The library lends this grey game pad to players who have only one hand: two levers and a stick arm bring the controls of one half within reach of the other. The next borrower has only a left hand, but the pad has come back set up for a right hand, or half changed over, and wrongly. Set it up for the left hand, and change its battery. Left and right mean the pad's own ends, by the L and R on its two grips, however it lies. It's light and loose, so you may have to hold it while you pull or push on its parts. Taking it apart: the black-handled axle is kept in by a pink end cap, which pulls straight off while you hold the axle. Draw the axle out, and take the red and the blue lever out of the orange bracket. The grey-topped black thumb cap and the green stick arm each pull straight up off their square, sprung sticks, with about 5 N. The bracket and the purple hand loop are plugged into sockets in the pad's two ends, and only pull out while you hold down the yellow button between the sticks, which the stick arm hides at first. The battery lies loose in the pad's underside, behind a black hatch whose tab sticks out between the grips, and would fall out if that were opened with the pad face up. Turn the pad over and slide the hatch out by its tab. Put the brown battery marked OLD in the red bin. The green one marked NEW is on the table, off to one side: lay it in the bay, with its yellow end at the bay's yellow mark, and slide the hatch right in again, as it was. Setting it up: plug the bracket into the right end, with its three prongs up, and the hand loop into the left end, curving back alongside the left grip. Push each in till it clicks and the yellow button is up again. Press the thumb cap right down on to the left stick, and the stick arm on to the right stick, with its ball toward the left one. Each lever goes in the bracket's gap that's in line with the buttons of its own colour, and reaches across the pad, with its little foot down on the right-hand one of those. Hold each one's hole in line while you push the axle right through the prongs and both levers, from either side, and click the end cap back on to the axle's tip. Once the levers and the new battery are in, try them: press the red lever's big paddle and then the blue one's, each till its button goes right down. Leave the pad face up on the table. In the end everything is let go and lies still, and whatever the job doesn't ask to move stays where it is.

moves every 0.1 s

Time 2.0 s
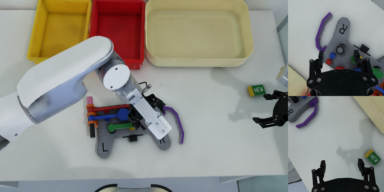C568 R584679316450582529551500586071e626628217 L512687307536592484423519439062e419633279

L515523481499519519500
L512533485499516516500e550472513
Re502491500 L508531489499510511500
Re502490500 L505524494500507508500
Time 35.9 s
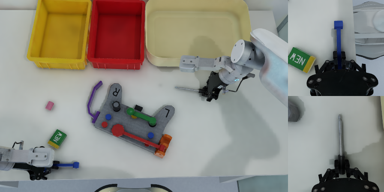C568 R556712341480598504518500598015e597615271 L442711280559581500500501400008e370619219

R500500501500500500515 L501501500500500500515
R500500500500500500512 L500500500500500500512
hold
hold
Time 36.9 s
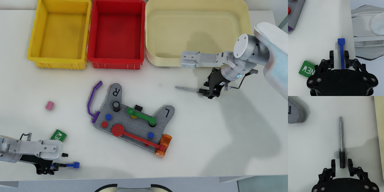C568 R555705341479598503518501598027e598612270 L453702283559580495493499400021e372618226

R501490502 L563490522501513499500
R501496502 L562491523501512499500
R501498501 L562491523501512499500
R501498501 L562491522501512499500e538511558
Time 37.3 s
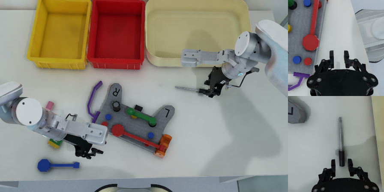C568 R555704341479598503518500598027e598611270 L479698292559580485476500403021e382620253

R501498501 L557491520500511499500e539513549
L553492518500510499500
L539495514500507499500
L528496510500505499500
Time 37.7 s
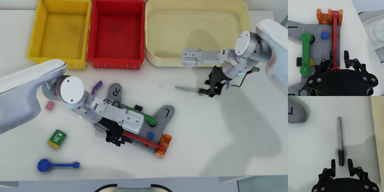C568 R555704341479598504518500598027e598611270 L497696299557579478464500407021e396623268

L513497506
L505498502
hold
hold
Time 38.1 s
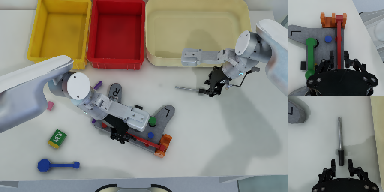C568 R555704342479598504518500598027e598611270 L499696300557579477462500407021e399623270

L501498500
L501498500
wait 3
L506507497
L511515494
L511518493501501501500
L508517494
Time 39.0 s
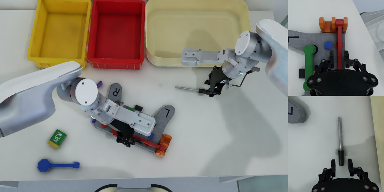C568 R555704342479598504518500598027e598611270 L504700298557579478461502408021e401625272

L505512496
L503509497
L501506498
L500504499
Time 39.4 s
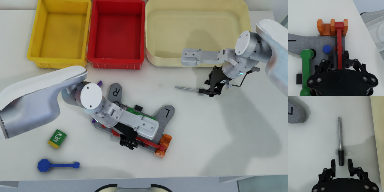C568 R555704342479598504518500598027e598611270 L505702297557579477461502408021e403627272

L499503499500500500478
L499503500500500500478
L499503500500500501489
L499503500500500501493
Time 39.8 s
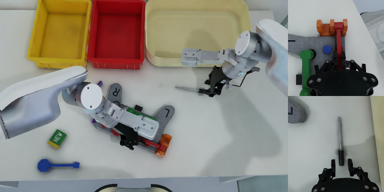C568 R555704342479598504518500598027e598611270 L505702297557579477461502408007e403627272

L499502500500500500493
L499502500500500500493
L499492500
L499481499
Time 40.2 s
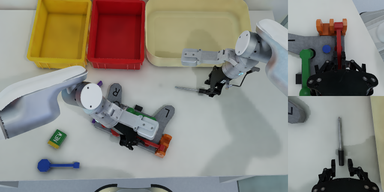C568 R555704342479598504518500598027e598611270 L505702297556579477461501408007e403626272

L500477500
L502479501
L502484501
L502486501
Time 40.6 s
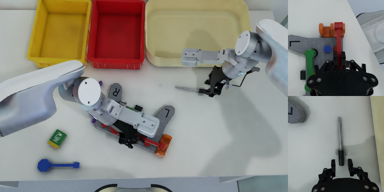C568 R555704342479598504518500598027e598611270 L505695297556579477461501408007e401623272

L501491501
L501495501
L501496500
L502496500
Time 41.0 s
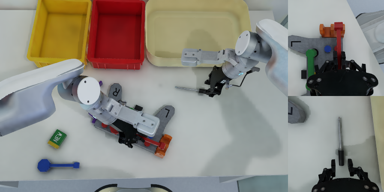C568 R555704342479598504518500598027e598611270 L505694297556579477461501408007e401623272

L502496501
L501498501
hold
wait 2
L476500514500493500493
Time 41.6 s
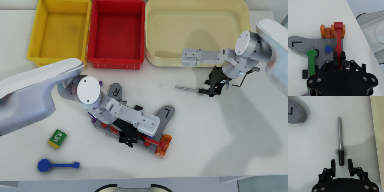C568 R555704342479598504518500598027e598611270 L503693298557579478463501407007e400622271

L452501527499487501493
L440502534499484501493
L441503533500484501493
L440504532500483502493
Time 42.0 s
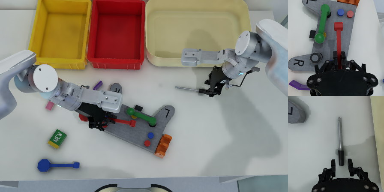C568 R555704342479598504518500598027e598611270 L484693309560580489481501402007e390621262

L441503532499484501493
L441503532499484501493
L440504533500483502493e487505482
L440504532500484501493e490506485
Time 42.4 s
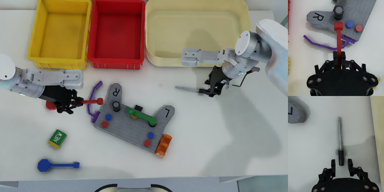C568 R555704342479598504518500598027e598611270 L459694323559581503504500400007e383621254

L441503533499484500493
L441509532499484501493
L442514532500484501493
L456529522500488501493
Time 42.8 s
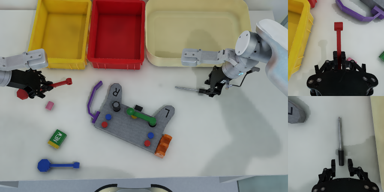C568 R555704342479598504518500598027e598611270 L435697336557581516527500404007e381623251

L470540515499491501493
L486534505498496501493
L493523500
L499514500
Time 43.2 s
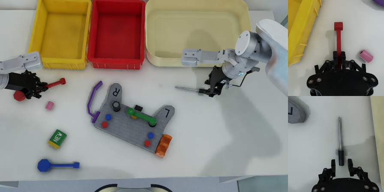C568 R555704342479598504518500598027e598611270 L428709341555581519534500406007e384627254

L499511499
L499506498
L499504498
L499503499
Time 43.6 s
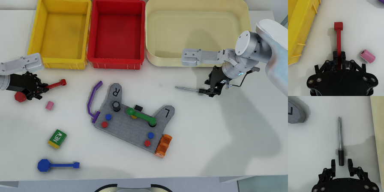C568 R555704342479598504518500598027e598611270 L428711341555582519534500406007e384628254

L499503499
L499502499
L499502498
L500502499
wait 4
R481496485502503507500 L500500500500500500514
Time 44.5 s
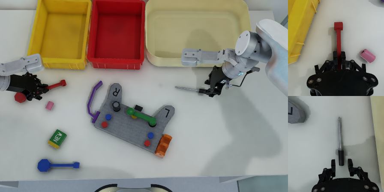C568 R555704342479598504518500598027e598611270 L427711340554582519534500406007e384628254

R462492470504506515500 L500500500500500500514
R454490461504506518505 L505482497500498500510
R454491460504506518505 L510465495
R454491460504506518505 L530468487501493500500
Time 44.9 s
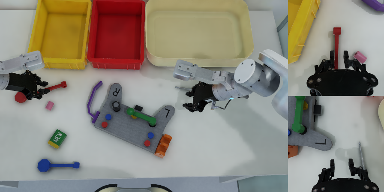C568 R536698327455588515529498596032e612615257 L431704339553582521538499408019e381625251

R454492460503507517500 L547482477500488501500
R460494464503506515500 L556490468499489502493
R465494468503504513500e511519479 L557490469499489502493
R474496476502503510500e507516485 L557491468499490501491
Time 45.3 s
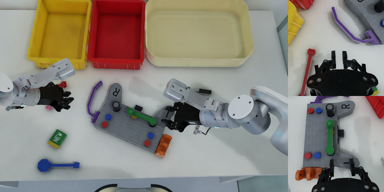C568 R520695314440576524537500593033e618621248 L452700328545584530556500417012e378625246

R480498481501502508500 L556492468499489501495
R491500490500502504500 L556492469498489501500e510524511
R497501496 L558491469499490501500e517528518
L552492472499491501500
